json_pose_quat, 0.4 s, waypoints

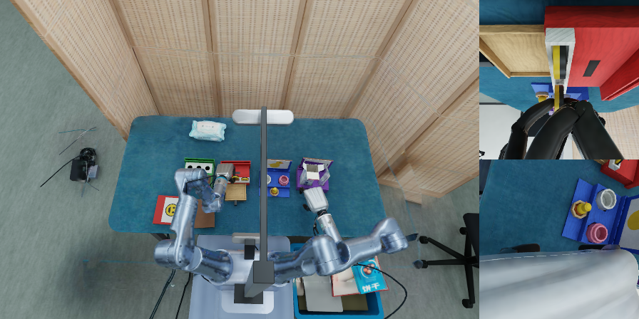R 303 -246 171, 23 44 -87, 89 27 37, 46, tips -10 93 121, -25 129 143, -25 80 84, -39 82 69, -57 80 62. L 443 71 77, 2 -70 -71, 100 3 0, 9, tips 23 96 107, 54 105 135, 46 80 85, 53 84 62, 67 80 48. Camera -134 30 1366, 47 1 -88, 3 -100 0
{"right": {"position": [0.303, -0.246, 0.171], "rotation": [0.029, -0.547, -0.797, -0.254], "gripper": 0.046, "thumb": [-0.010, 0.093, 0.121], "index": [-0.025, 0.129, 0.143], "middle": [-0.025, 0.080, 0.084], "ring": [-0.039, 0.082, 0.069], "little": [-0.057, 0.080, 0.062]}, "left": {"position": [0.443, 0.071, 0.077], "rotation": [0.274, 0.643, 0.664, -0.265], "gripper": 0.009, "thumb": [0.023, 0.096, 0.107], "index": [0.054, 0.105, 0.135], "middle": [0.046, 0.080, 0.085], "ring": [0.053, 0.084, 0.062], "little": [0.067, 0.080, 0.048]}}

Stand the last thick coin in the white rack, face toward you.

{"right": {"rotation": [0.029, -0.548, -0.796, -0.255], "gripper": 0.053, "thumb": [-0.010, 0.093, 0.120], "index": [-0.025, 0.128, 0.143]}, "left": {"position": [0.443, 0.071, 0.070], "rotation": [0.276, 0.637, 0.670, -0.263], "gripper": 0.000}}
